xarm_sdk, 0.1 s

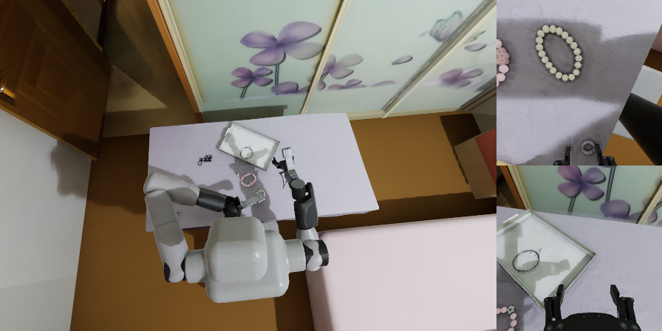R 460 -226 132, 80 9 -60, 13 -99 3, 70. L 204 34 28, 1 0 -100, -92 -39 0, 37. Camera 44 -22 1285, 32 -2 -95, -9 -100 -1
right.set_servo_cartesian([460.1, -225.8, 131.9, 177.2, -53.1, 9.9])
right.set_gripper_position(849)
left.set_servo_cartesian([204.4, 34.0, 27.9, -179.7, -0.2, -67.3])
left.set_gripper_position(442)

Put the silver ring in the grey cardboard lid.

right.set_gripper_position(850)
left.set_servo_cartesian([199.4, 33.5, 23.7, -179.8, -0.1, -67.3])
left.set_gripper_position(450)
